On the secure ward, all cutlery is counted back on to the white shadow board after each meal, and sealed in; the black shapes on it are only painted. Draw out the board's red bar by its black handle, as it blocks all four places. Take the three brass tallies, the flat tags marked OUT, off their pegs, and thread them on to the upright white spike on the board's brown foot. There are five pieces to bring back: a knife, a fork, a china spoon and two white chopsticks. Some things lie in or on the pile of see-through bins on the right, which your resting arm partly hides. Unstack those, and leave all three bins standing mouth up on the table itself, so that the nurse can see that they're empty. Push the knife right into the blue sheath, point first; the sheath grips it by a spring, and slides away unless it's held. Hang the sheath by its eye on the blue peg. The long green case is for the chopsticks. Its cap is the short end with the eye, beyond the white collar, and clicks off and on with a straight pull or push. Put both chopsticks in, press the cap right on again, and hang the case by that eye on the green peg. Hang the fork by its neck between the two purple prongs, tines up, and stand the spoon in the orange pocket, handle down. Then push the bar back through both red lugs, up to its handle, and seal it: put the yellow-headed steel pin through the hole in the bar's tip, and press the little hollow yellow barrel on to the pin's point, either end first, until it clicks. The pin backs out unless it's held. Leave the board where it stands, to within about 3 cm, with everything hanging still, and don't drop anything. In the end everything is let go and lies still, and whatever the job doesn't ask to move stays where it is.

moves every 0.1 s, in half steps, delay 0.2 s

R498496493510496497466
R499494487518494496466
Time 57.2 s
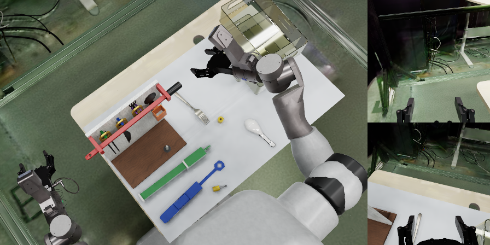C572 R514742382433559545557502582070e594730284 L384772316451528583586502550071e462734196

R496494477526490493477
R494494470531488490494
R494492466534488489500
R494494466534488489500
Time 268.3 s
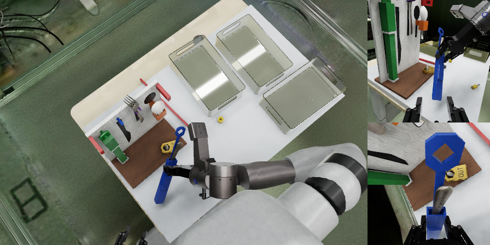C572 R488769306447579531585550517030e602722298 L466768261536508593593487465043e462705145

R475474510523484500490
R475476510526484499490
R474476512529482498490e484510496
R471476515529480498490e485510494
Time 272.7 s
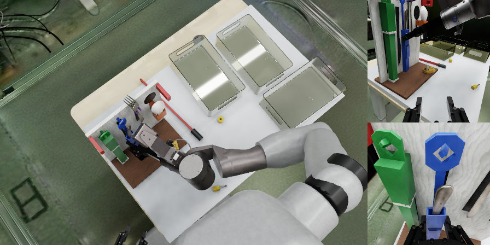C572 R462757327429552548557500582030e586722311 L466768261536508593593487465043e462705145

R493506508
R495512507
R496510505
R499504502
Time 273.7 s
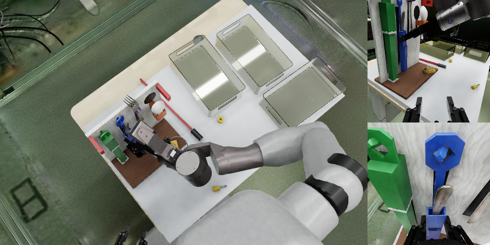C572 R460758328430552548557500582030e585723312 L466768261536508593593487465043e462705145

hold
hold
hold
hold
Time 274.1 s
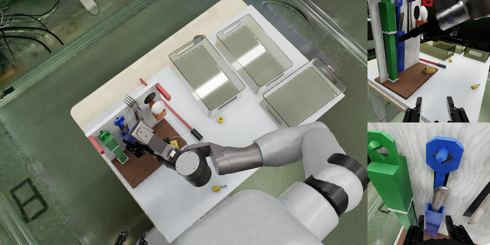C572 R460758328429552548557500582037e585723312 L466768261536508593593487465043e462705145

hold
R518490487
R535476475
R555490474493502495500
R568512483489506489500
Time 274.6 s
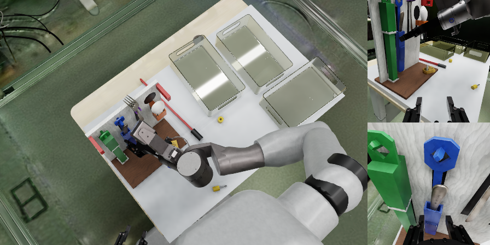C572 R463756327430551549557500582037e588722312 L466768261536508593593487465043e462705145

R567520493490508488500
R559530501488506487500
R559542509487508484500
R560546516487510484500e531492486
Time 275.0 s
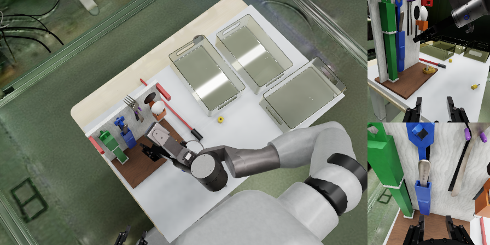C572 R476760325436561547561502580037e595720310 L466768261536508593593487465043e462705145

R538530508489506489500e523498485
R540532507488504491500
R550538508485506490500
R563546513484508486500
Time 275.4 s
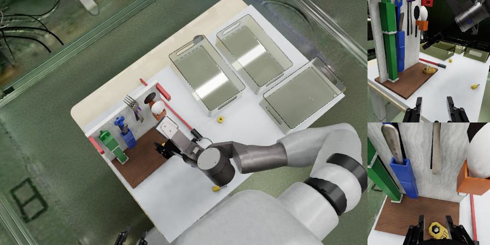C572 R485767327444570544564503577037e601717309 L466768261536508593593487465043e462705145

R538526508492504493500
R534526506492502493500
R542532507488504493500
R558540515485506488500
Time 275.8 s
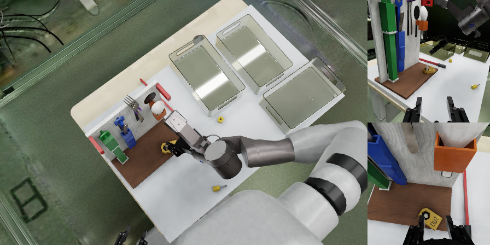C572 R493774329450577540567506574037e606714310 L466768261536508593593487465043e462705145

R564544518483506487500
R546532515490504492500
R545528523492504486500e511492498
R547528524487504482500e504496500
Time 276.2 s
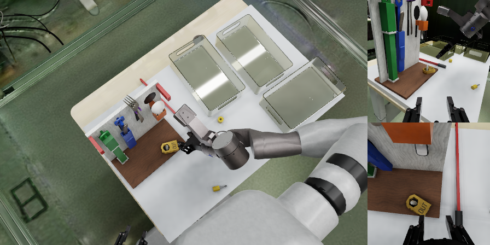C572 R504781332456583534570508571037e610710311 L466768261536508593593487465043e462705145

R532518523492506488500
R521514525496504488500
R518518526495502485500
R508508524499502491500
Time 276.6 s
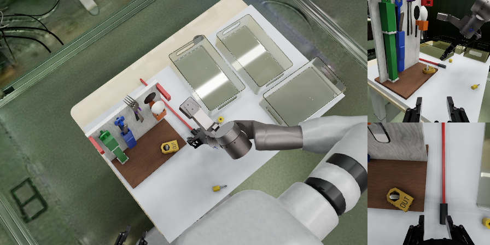C572 R511786335466589529572505569037e611709311 L466768261536508593593487465043e462705145

R501512513
R499522502499500497500
R502526501
R499520502
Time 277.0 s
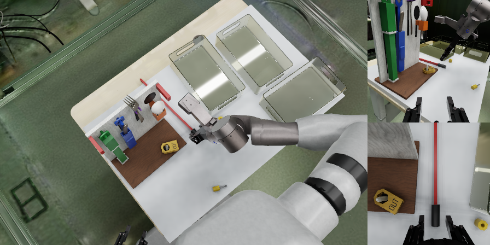C572 R513789339471591529573502568037e609710312 L466768261536508593593487465043e462705145

R502516501
R500514500
R500514500499500497500
R500516500
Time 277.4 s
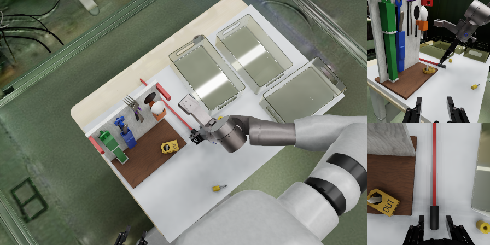C572 R513792340471591529573502568037e608711312 L466768261536508593593487465043e462705145

R500512500
R501506498
hold
hold
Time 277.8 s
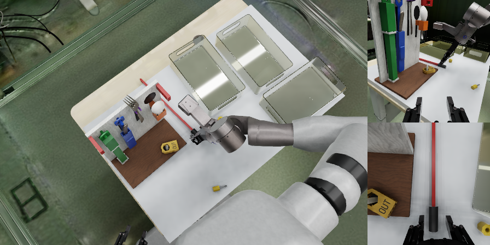C572 R513794340472592529573501568037e607711312 L466768261536508593593487465043e462705145

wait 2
R497506497
R497512497
R498512499
R500512500500502500500
R498512499
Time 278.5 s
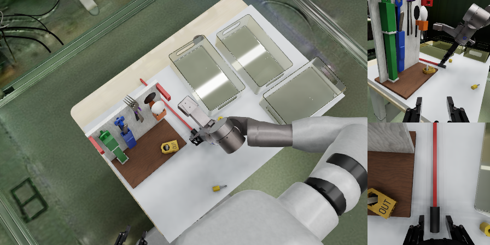C572 R513796339472592528573501568037e607712311 L466768261536508593593487465043e462705145

R499510497
R501510498
R500512500
R501512498500502500500
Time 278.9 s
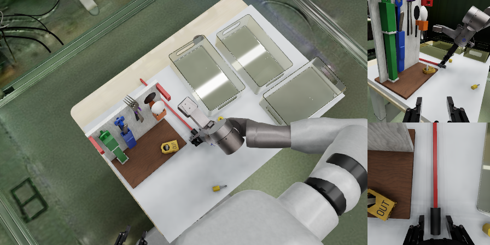C572 R512797339472592529574501567037e606713311 L466768261536508593593487465043e462705145

R500512500
R500514500
R501512498
R500500500
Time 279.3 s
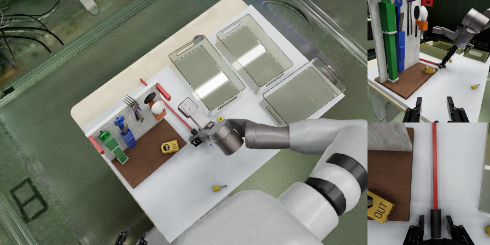C572 R512799340472591529574501567037e606714310 L466768261536508593593487465043e462705145

R500500500500500500500
hold
hold
hold
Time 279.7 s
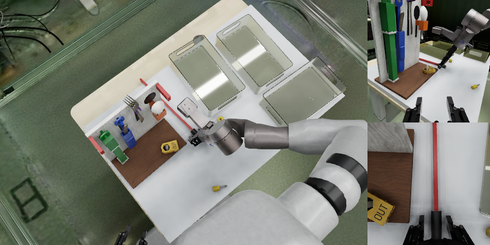C572 R512799340471591530574502567036e605714310 L466768261536508593593487465043e462705145

hold
R506502496500500500464
R509504493500500500464
R508502495500500500477
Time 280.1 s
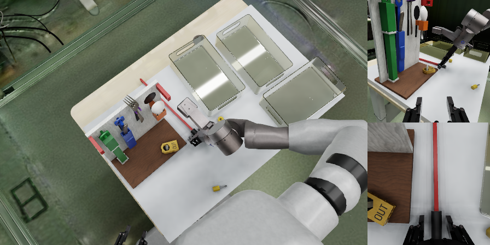C572 R512800340471591530575502567024e606714310 L466768261536508593593487465043e462705145

R503500497500500500484
R501500498498500499484
R501500498498500499484
hold
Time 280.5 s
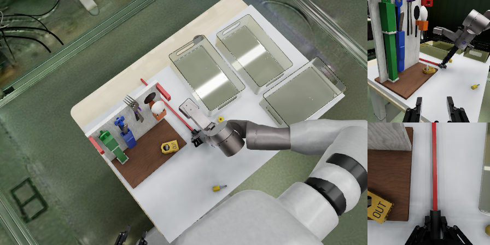C572 R513800339471591530575502567018e606713310 L466768261536508593593487465043e462705145

hold
hold
R501478498 L500500500500500500487
R501456498 L500500500500500500487
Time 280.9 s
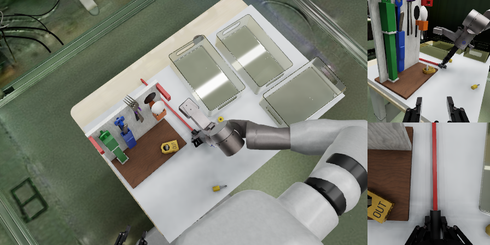C572 R513800339471591529575502567018e607713310 L466768261536508593593487465043e462705145

R501434509504496500490 L500500500500500500491
R503426516507494498490
R504426518508496496490
R511432532515490493490
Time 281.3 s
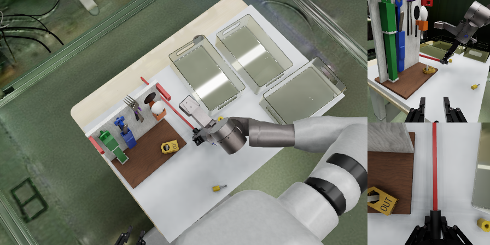C572 R514790339473592529573500568018e609710312 L466768261536508593593487465030e462705145

R517438545521484489490
R519452541519486490490
R518452543519486490490 L517504506494506504500
R524450550522482487490e514470514 L531510514490512509500
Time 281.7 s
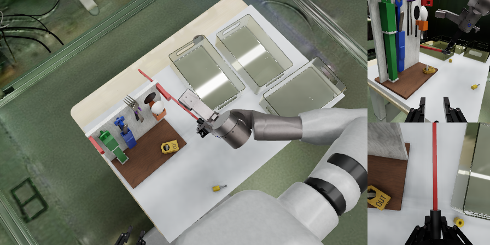C572 R518779345477590537567487573018e611705315 L466768261536508593593487465030e462705146

R516458542519486490490e511476511 L527502514495512509500
R518460539519486490490 L535506520492514510500
R524452545522482487490 L548512525487520517500
R518460537516486491490 L541502522491516512500
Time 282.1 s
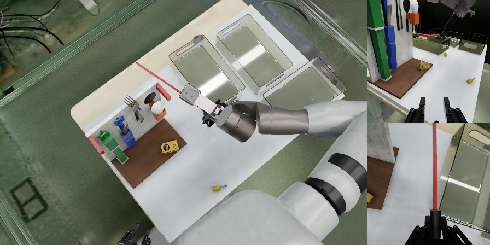C572 R522771353480587546556472578018e613699318 L472771263543518588590490458030e460705146

R518460537518486492490 L538502525491516514500
R524454543524480488490 L550512527487522519500
R519464535519486490490 L540500525493516512500
R520464533518486492490 L541500528493516512500
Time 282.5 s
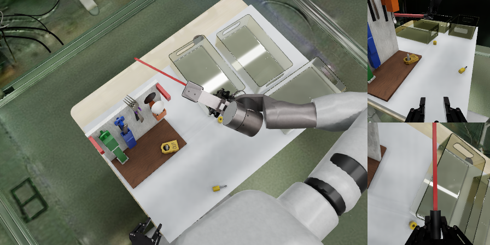C572 R527763362481581555544457579018e616691321 L482774267552532579584496446030e458707148

R523454541523480489490e519430511 L551512530487520519500
R520464533518486492490 L539498527493514512500
R518464532519486494490 L531494525497510507500
R519458539524478494490 L532504523494510511500
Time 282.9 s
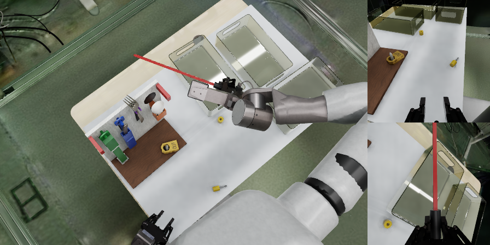C572 R532756368480575563533444576018e620680322 L490776272557543570578499438030e457710152

R525460537522480491490 L542502531493514514500
R522470527517486494490 L547504535490516515500
R517472523518484496490 L556506540489518517500
R521468529521480495490 L562510545489522519500
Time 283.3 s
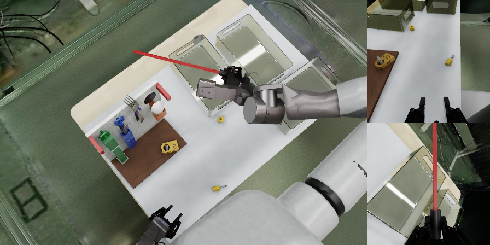C572 R535749375474566571521432571018e623669322 L497779275557555561572502431030e457716157

R518480520513486494490 L547502535495516513500
R521476525517486496490 L537504533496512509500
R522466534525478496490 L537516527493514512500
R532464540527474495490 L544516531493516514500
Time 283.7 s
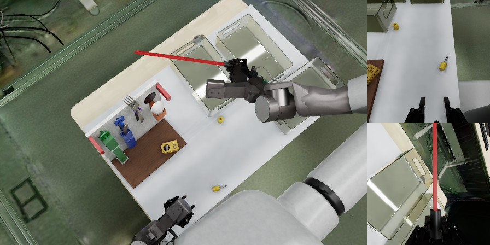C572 R537743380466557575511424563018e624658321 L506782281557565550563504423030e457723168

R533466538527474495490 L542516531491516514500
R530470533525476496490 L546514530489520517500
R526476527522478498490 L546510530487524523500
R523480524520480499490 L545500528487524523500
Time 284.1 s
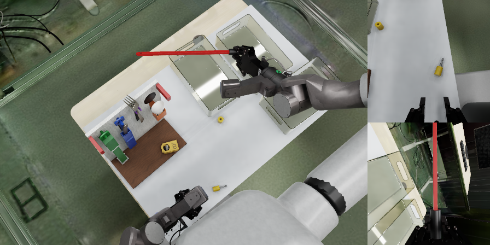C572 R542735388452543577500412548018e624648319 L514787286554575538553504415030e457729182

R519484522517482500490 L539496527490524522500
R519480524520478503490 L531496520490520520500
R521476525524474505490 L525494518491518518500
R525480524524472505490 L528500517490520520500
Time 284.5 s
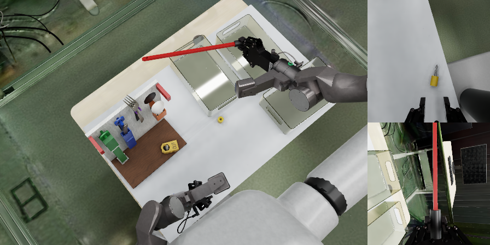C572 R545730392440530574495406534018e623645319 L521787290546586522538503408030e456732201

R521484523521470506490 L529506519489524524500e484478622
R516490519518476504490 L522522515491518518500e485476597
R512494513514482503490 L505532515498510512500
R505494508509484504490 L502536505497506507500
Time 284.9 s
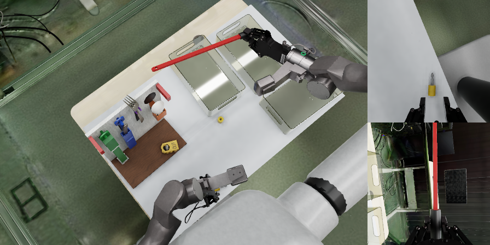C572 R548726396425517564494402518018e623647320 L527788292537592510525500403030e455730217

R505494508507488505490 L507526503496506505500e500490530
R502496505505492504490 L505516504e492488527
R502494505509486505490 L498506506
R504490506512478507490
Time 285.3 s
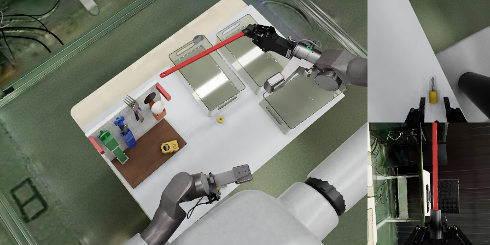C572 R549725397419512558495401512018e624652321 L528794292534594506522498402030e454729223

R508492512512482507490
R502500507509488505490
R493504502507490505490 Le488490515
R490506498507490505490 Le486490514
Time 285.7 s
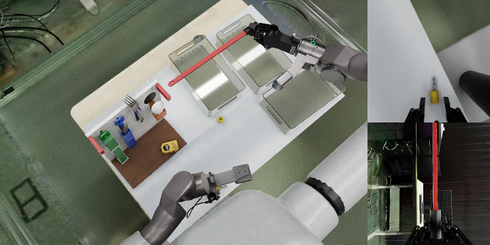C572 R550724398412504547497400505018e624658321 L528794292534594506522499402030e453728225

R494502500505494504490 L492502504
L496502500
R497496501 L496504499
R498496499 L496504499
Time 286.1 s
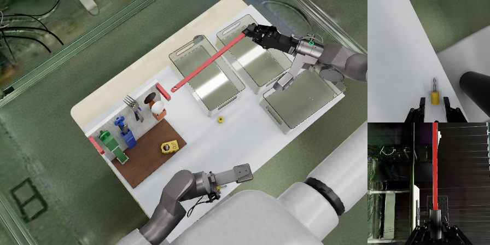C572 R549725398410501544499400502018e624663321 L528794293534594506522499402030e452727226

L496502499
L496502499
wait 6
L501506498500498500500
L501512498500496500500
L501512496
L500512496500496500500
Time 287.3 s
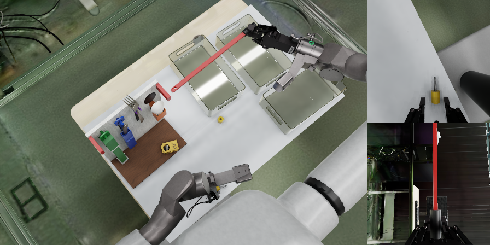C572 R549725398410501544500400501018e624663321 L528795293534594507523499403030e452727226

L499514497500494500500
L499510497
L501510498
L500514500
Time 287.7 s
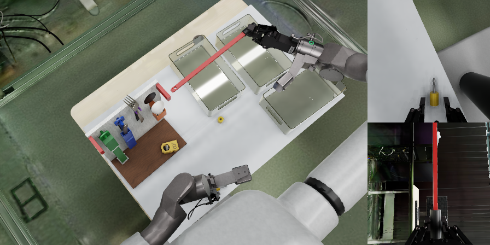C572 R549725398410501544500400501018e624663321 L528797292534594508525499403030e453728224

L500512500
L500510500
L501512503
L502510501
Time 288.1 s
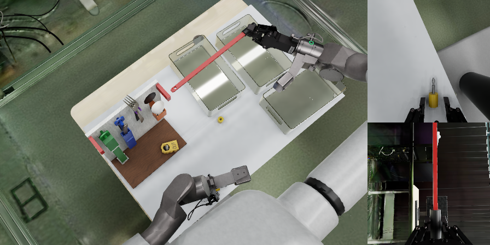C572 R549725398410501544500400501018e624663321 L527799292533594508525499403030e454728224

L502504501
L500500500
hold
hold
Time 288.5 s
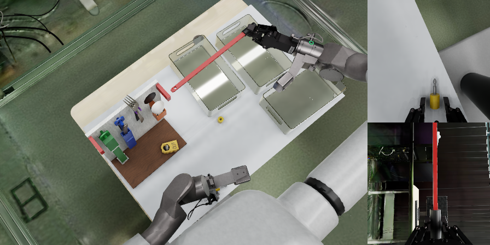C572 R549725398410501544500400501018e624663321 L528800292534594508525499403030e454728223

hold
L503502499500500500470
L503504497500500500470
L503502497500500500482
L503502499500500500485
L503502499500500500485
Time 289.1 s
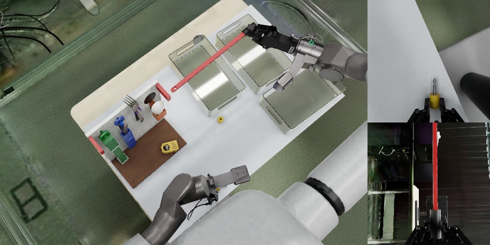C572 R549725398410501544500400501018e624663321 L527800292533594508526499403015e454728224

L503502499500500500485
L503502499
L503502499
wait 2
L503472499
L503444499
L482428508512496490490
L457430512522490482490
L440452507524484477490
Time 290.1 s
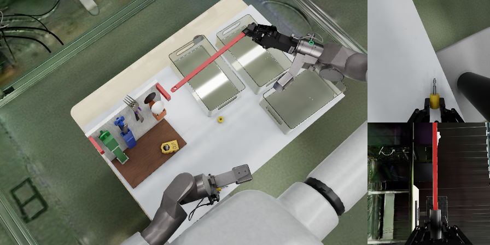C572 R549725398410501544500400501018e624663321 L527791292536593510526500404015e451728220

L443464509524484475490
L436472506524482475490
L436470506524482475490
L432468505524482477490
